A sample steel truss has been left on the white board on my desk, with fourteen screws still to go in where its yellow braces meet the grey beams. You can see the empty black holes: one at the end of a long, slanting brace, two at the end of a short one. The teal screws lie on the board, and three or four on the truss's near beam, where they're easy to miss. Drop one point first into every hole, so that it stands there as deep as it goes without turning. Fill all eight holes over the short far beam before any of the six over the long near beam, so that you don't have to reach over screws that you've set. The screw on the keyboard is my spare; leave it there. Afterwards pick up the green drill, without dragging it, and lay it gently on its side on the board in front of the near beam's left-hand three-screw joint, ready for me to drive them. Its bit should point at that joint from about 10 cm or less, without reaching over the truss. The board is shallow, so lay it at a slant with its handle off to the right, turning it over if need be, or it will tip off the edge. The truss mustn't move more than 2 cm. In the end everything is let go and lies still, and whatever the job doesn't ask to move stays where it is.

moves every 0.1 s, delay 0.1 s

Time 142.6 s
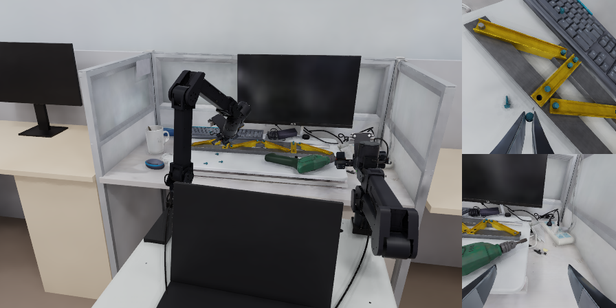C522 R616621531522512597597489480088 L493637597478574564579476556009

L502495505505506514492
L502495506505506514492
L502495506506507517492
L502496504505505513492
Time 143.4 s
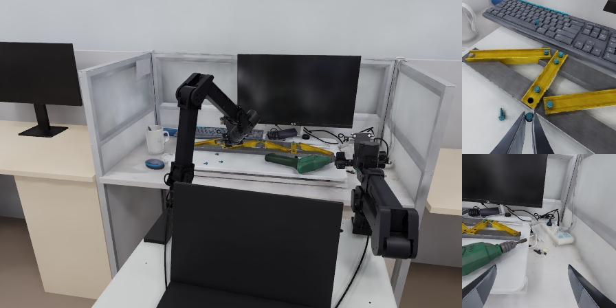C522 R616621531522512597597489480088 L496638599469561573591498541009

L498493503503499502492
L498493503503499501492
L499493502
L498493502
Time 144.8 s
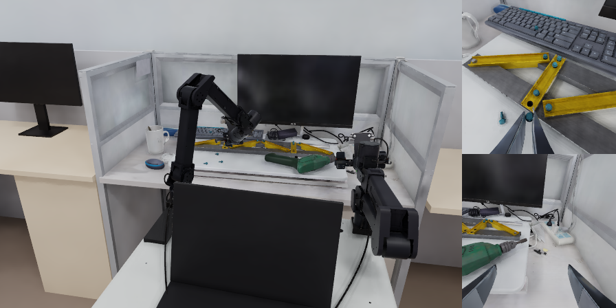C522 R616621531522512597597489480088 L496637601467558575591499541009

L495502507
L496503506
L498504504
L499505504
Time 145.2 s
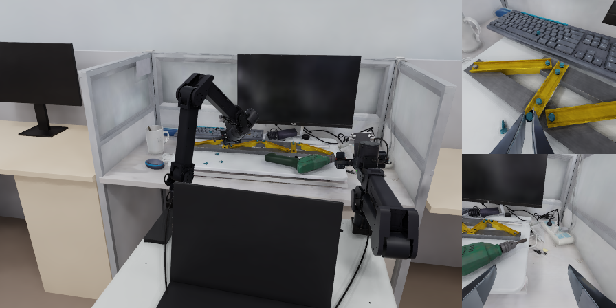C522 R616621531522512597597489480088 L494636603466557575591499542009

L499506505
L499506504
L501508502
L502510501
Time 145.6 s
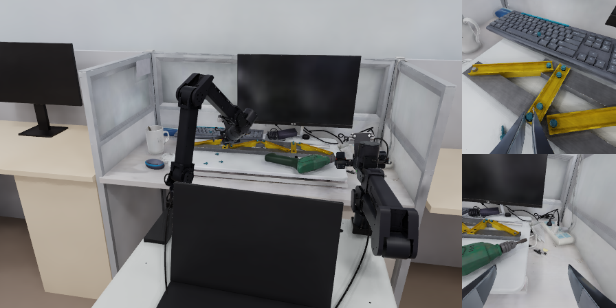C522 R616621531522512597597489480088 L493636604467557575591499542009

L502513501
L501514500
L501512500
L501511500
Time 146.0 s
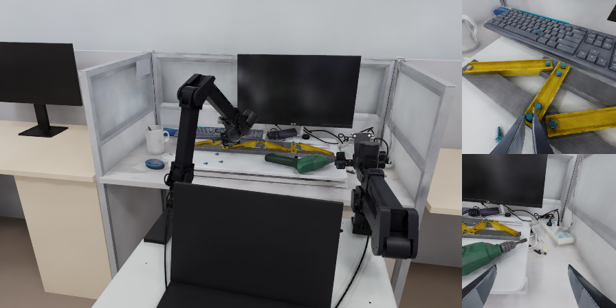C522 R616621531522512597597489480088 L493639605467557575591499541009

L501512499
L501511499
L501508499
L501506499
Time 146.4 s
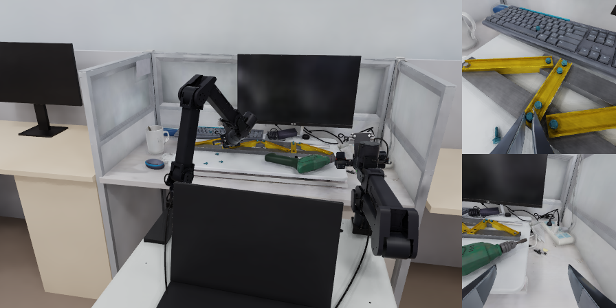C522 R616621531522512597597489480088 L493640605467557575591499541009

L501506499
L501506499
L501506499
L501505499
L501503499
hold
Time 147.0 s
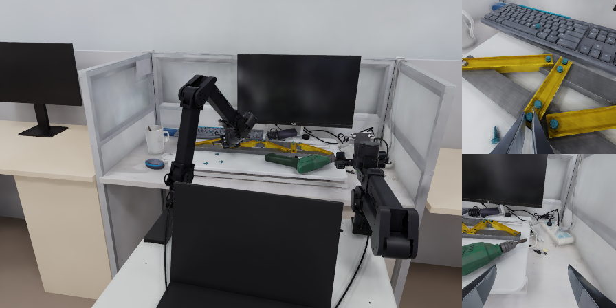C522 R616621531522512597597489480088 L493641605467558575591499541009

hold
hold
L500500500500500500514
L500500500500500500508
L500500500500500501505
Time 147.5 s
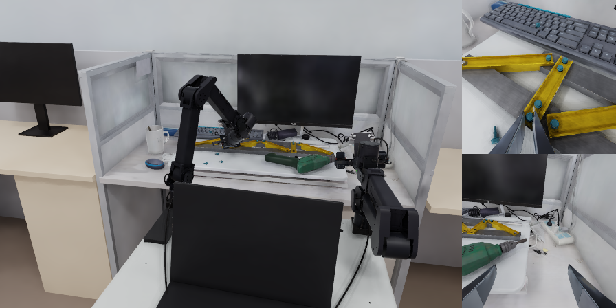C522 R616621531522512597597489480088 L493641605467558575591499541017

hold
hold
hold
L500497499496503504500
L500494498493506507500
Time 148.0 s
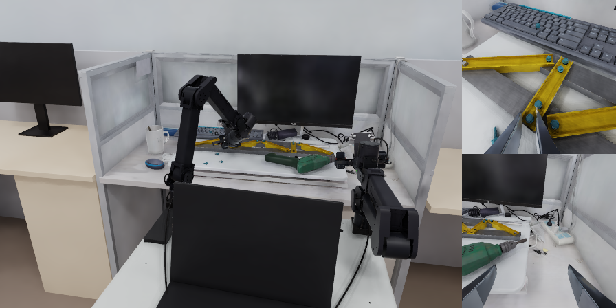C522 R616621531522512597597489480088 L493641605467558574591501540017

L498491496489509511500
L496489495488511513500
L493487490488512513505
L491487487488512513505
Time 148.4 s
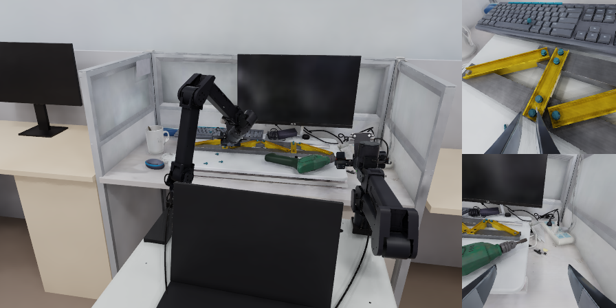C522 R616621531522512597597489480088 L493639603468565569595520526018

L489488484488512513500
L489491483488513513500
L489493483488513513500
L488495483487513513500
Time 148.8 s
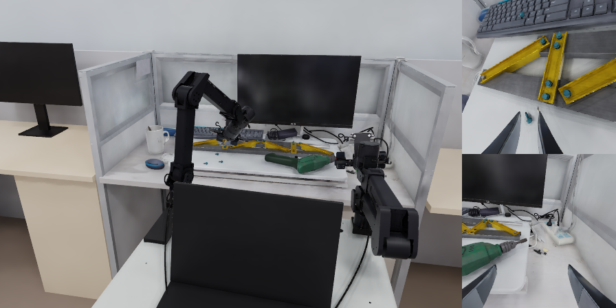C522 R616621531522512597597489480088 L489636597468570564593537506021

L488497483487514513500
L488497483487514512500
L490498484488514512500
L490498485488514511500
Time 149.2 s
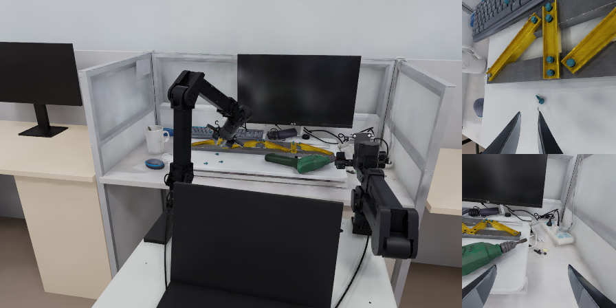C522 R616621531522512597597489480088 L486636591468575557585550482021

L490499486488515511500
L491499486488515511500
L491499487488515510500
L492499488487516510500
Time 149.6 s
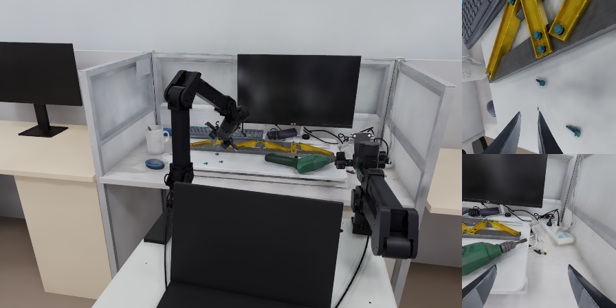C522 R616621531522512597597489480088 L484636586468580551572556459021

L492500489487516510500
L493500489488516509500
L493499490488516509500
L493500490488516508500
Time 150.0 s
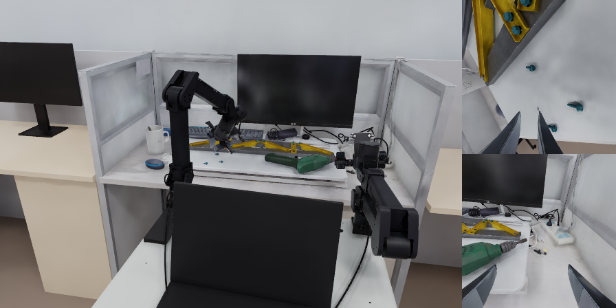C522 R616621531522512597597489480088 L481637582468584544555554437021

L493500490487517508500
L494500491488517508500
L495500491488517508500
L495500492488517507500
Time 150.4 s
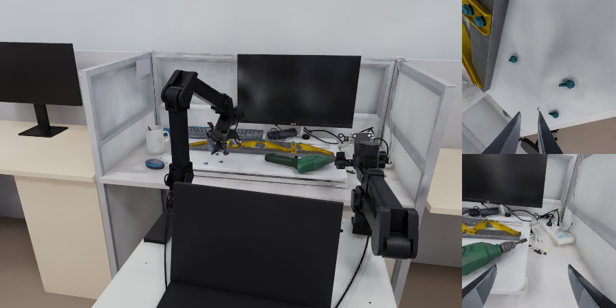C522 R616621531522512597597489480088 L480638579468587537534547419021

L495500493488517506500
L495500494488517506500
L496500494488518506500
L496500494488518505500
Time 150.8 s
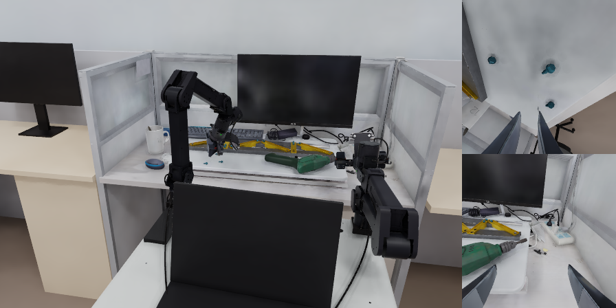C522 R616621531522512597597489480088 L479639576468590530512535407021

L496501494487518505500
L496501494487518505500
L497502494487519505500
L497502494487519504500
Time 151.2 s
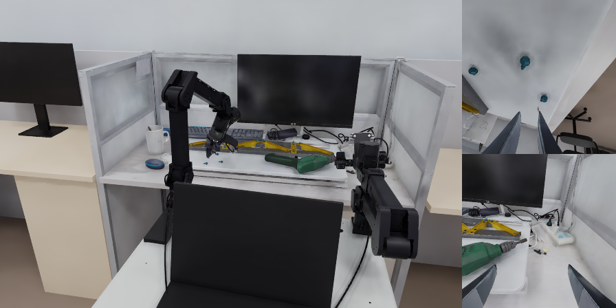C522 R616621531522512597597489480088 L478641574468592522489520403021

L497502495487519504500
L497502495487519503500
L497502496489516502500
L497502496491513502500
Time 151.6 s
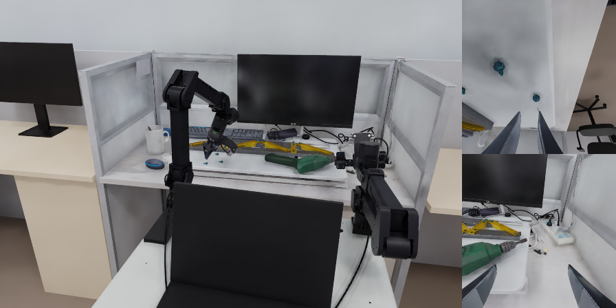C522 R616621531522512597597489480088 L477642572469594515467504406021

L498501497495508501500
L499499498498503501500
hold
hold
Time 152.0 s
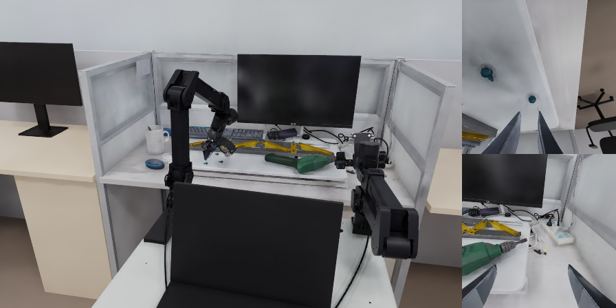C522 R616621531522512597597489480088 L477643571469594513461500408021

hold
hold
hold
hold
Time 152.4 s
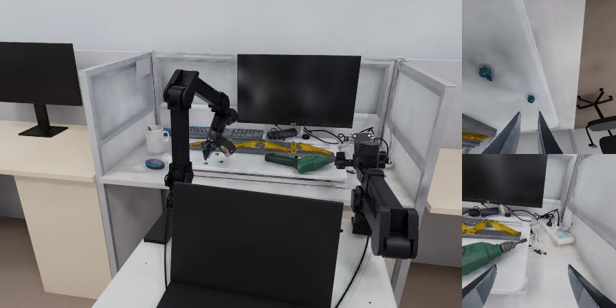C522 R616621531522512597597489480088 L477642571469594513461499408021

hold
L499506501
L499513501500501500500
L500516500
L500515501
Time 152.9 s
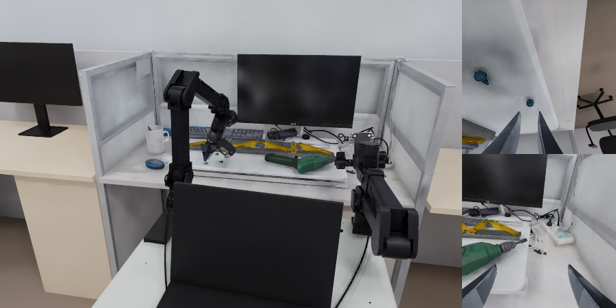C522 R616621531522512597597489480088 L477646571469594513460499408021

L501511501
L500508501
L500505501
L500504500
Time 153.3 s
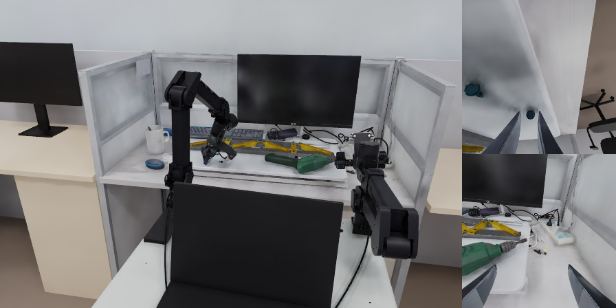C522 R616621531522512597597489480088 L477648571469594513460500408021

L500503499
L500502499
L500502500500500500479
L500502500500500500479
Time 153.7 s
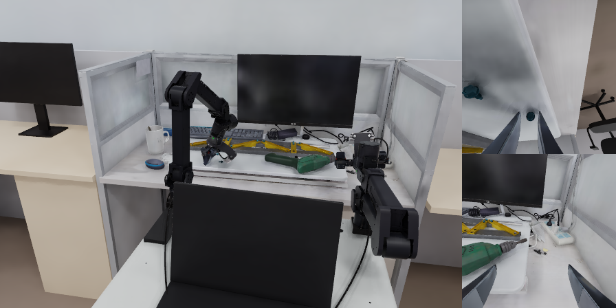C522 R616621531522512597597489480088 L477649571469594513460500408010

L500502500500500500490
L500501500499500500492
L500501500499500500492
L500501499500500500492
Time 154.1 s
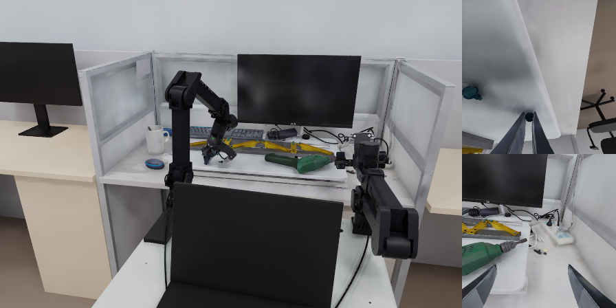C522 R616621531522512597597489480088 L477649571469594513460499408009

L502494500502497495492
L504488501504494490492
L515478504506491484492
L525472507507490482492
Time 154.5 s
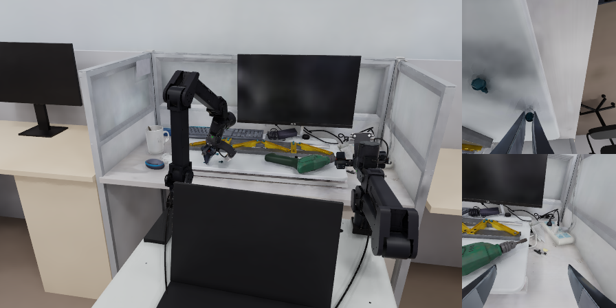C522 R616621531522512597597489480088 L478645572477596515466506406009

L533474509506490483492
L536478508504491485492
L538481508503492485492
L525488505502494490492
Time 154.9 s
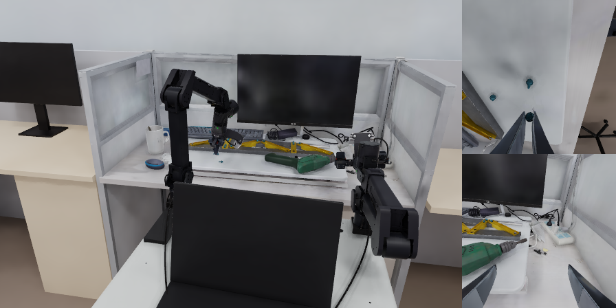C522 R616621531522512597597489480088 L489637575492598520476517404009

L526490506501494490492
L532489508502493489492
L540487510503492486492
L529490507502494489492
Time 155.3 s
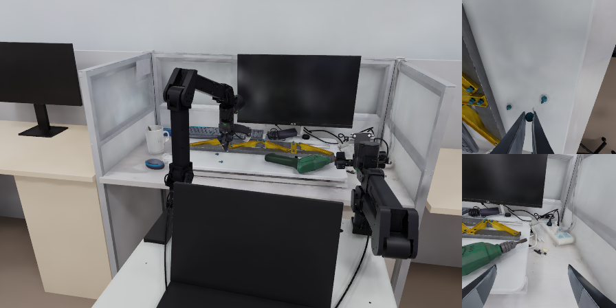C522 R616621531522512597597489480088 L501634578503598522487522403009

L529491508502494489492
L534490510501493488492
L543489512502493485492
L531491509502495489492
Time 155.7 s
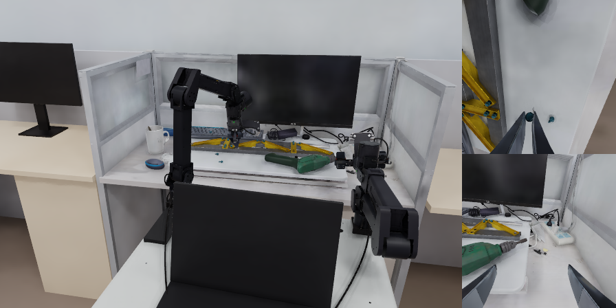C522 R616621531522512597597489480088 L512632581514596523497524403009

L530492508501494489492
L535492510501493487492
L543491512502493484492
L530492508501495488492
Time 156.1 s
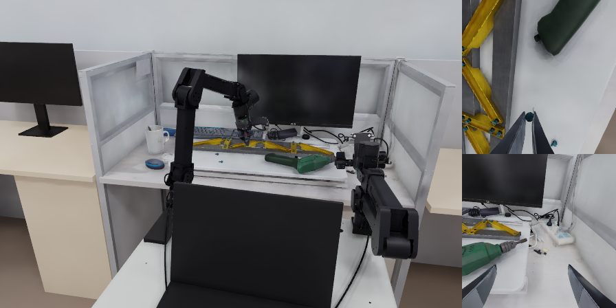C522 R616621531522512597597489480088 L523631584524594526507525403009

L530492509501494487492
L535492510501493485492
L536492510501493485492
L538491511500493482492
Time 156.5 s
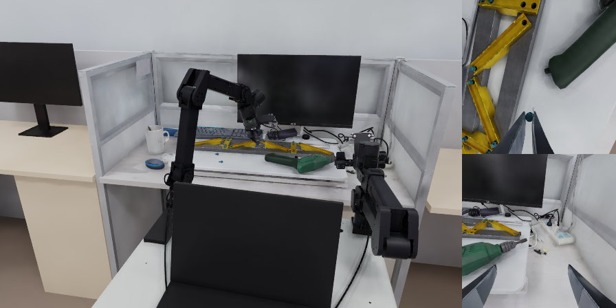C522 R616621531522512597597489480088 L533631587535590528518523404009

L540492512500491479492
L530492509500494484492
L529493508500494483492
L531495509499493481492
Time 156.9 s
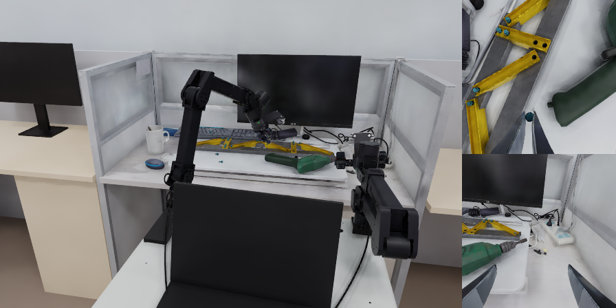C522 R616621531522512597597489480088 L543630590548582531530518406009

L535496510498492477492
L534495509497492475492
L531494508498493478492
L529493508498495481492
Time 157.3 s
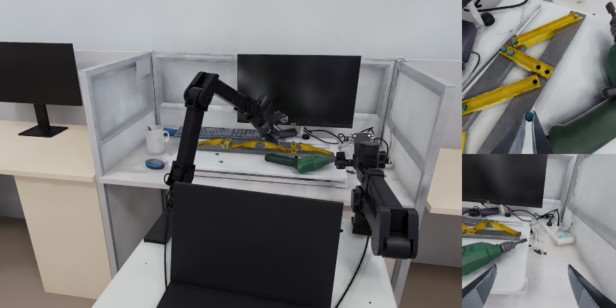C522 R616621531522512597597489480088 L553633593563570533543505410009

L526494507500497488492
L523495506500499493492
L521496505501500496492
L517495506502500496492
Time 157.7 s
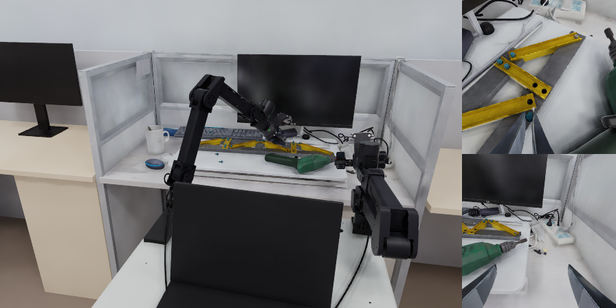C522 R616621531522512597597489480088 L561635594567566533545499411009

L512494505502500497492
L510494505502500497492
L511493504502500497492
L511495504
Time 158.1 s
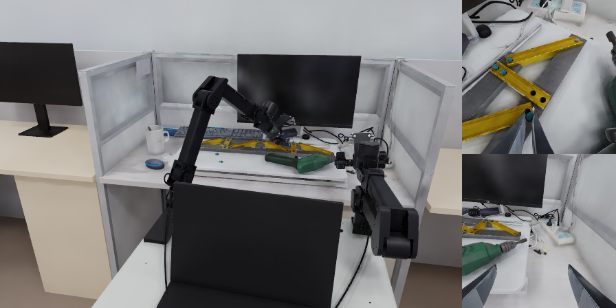C522 R616621531522512597597489480088 L563637595568566533545499411009

L511495504
L510495504502499498492
L509494504502499498492
L507492503502500497492
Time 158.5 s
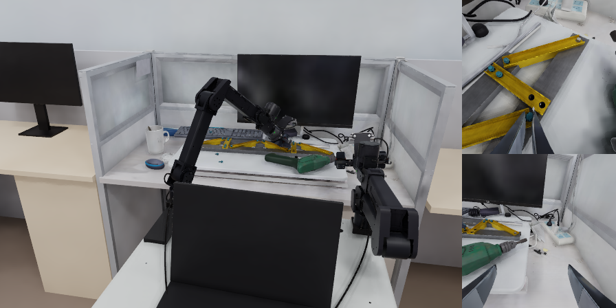C522 R616621531522512597597489480088 L566638596567566534545500411009

L505491503502500497492
L505491502502500497492
L504491502501500497492
L504491502
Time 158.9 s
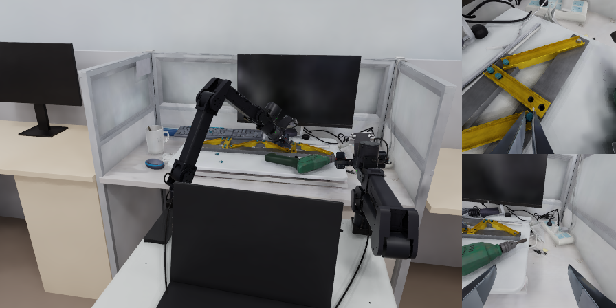C522 R616621531522512597597489480088 L566638596568565534545500411009

L504492502
L503494501
L502497500
hold
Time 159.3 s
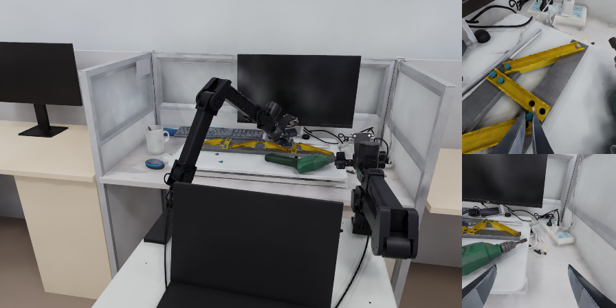C522 R616621531522512597597489480088 L567636596569564535545500411009

hold
L503499501
L505500503
L506502504
L505505504
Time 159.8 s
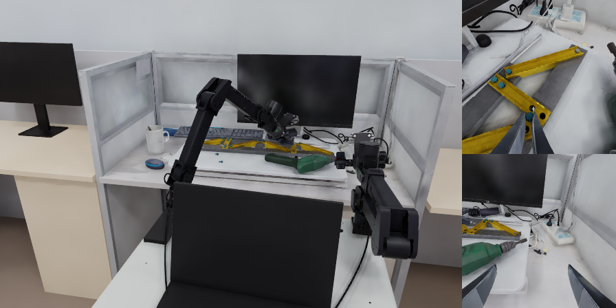C522 R616621531522512597597489480088 L568635597570563535545500411009

L503504502
L504504502
L505505502
L503505501
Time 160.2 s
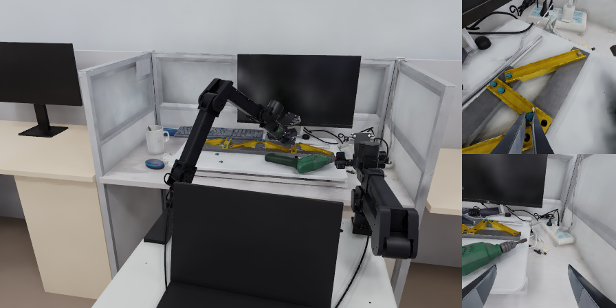C522 R616621531522512597597489480088 L571636599570563535545500411009

L501507500
L500509500
L500511500
L500511500
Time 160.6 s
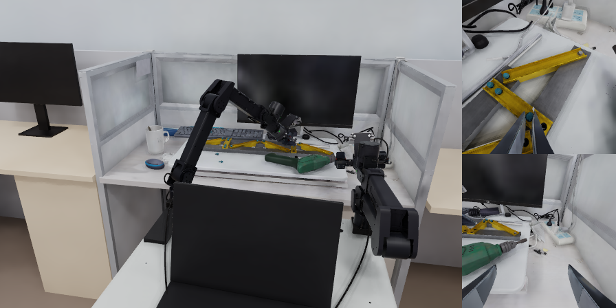C522 R616621531522512597597489480088 L571637599570563535545499411009

L499510500
L499510500
L499510500
L499508500
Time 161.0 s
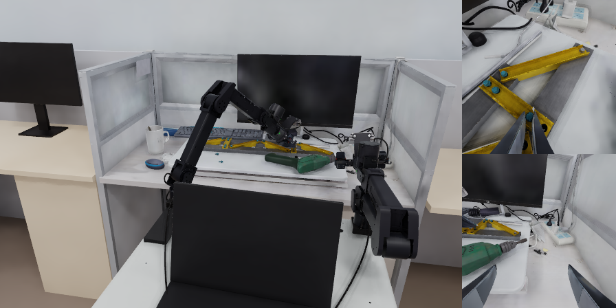C522 R616621531522512597597489480088 L571639599570563535545499411009

L499506500
L499504500
L499504500
L499504500
L499504500
L499503500
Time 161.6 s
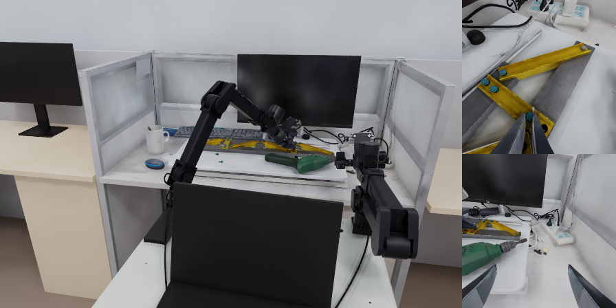C522 R616621531522512597597489480088 L571640599569563534545499411009

L499502500
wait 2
L499501500500500501514
L499501500500500501508
L499501500500500500505
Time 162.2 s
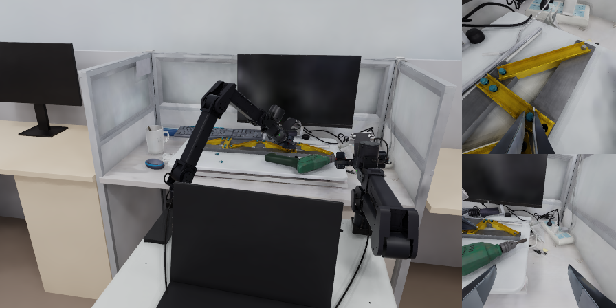C522 R616621531522512597597489480088 L571641599569563535545499411014

hold
hold
hold
hold
